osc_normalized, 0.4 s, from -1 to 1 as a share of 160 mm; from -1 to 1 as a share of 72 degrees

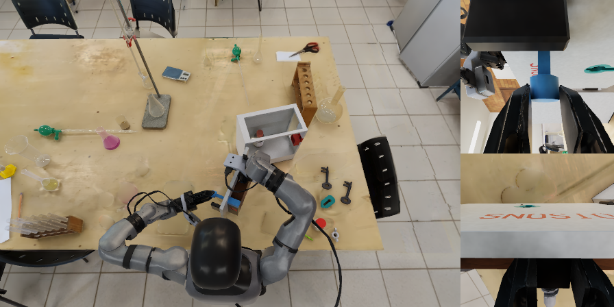R 296 -64 211, 9 22 -97, 92 -38 -1, 24. L 234 49 211, 34 -94 0, 1 1 -100, 22. Camera -12 -25 1024, 44 1 -90, 0 -100 -1

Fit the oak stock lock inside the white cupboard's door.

[0.000, -0.002, 0.000, 0.000, 0.000, 0.000, 1.00, -0.020, -0.048, -0.001, 0.000, 0.000, 0.000, 0.76]
